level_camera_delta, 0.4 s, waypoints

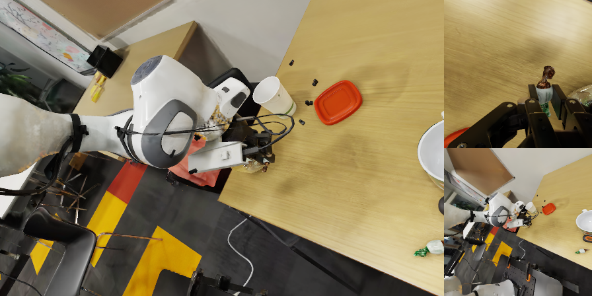R -305 493 398, -2 100 1, -97 -2 24, 21. Camera 604, -53 60 60, 74 67 0

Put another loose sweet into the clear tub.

R409485582499458498479
